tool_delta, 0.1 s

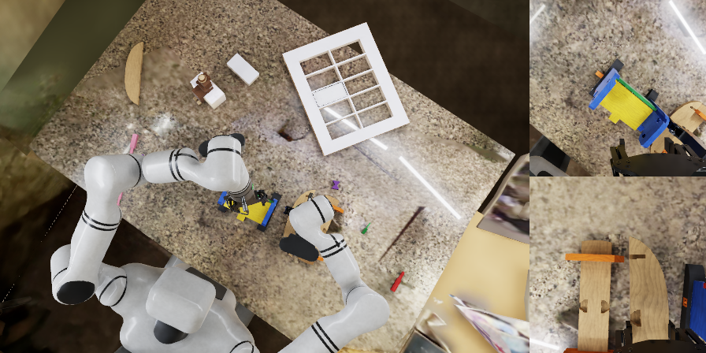R 105 1102 8, 0 100 0, -94 0 34, 49. L -32 939 33, 10 97 -20, 97 -4 25, 61. Camera 1163, 1 99 11, 100 -1 0

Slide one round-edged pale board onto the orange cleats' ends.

R497504512500500506458 L502500499500500500501
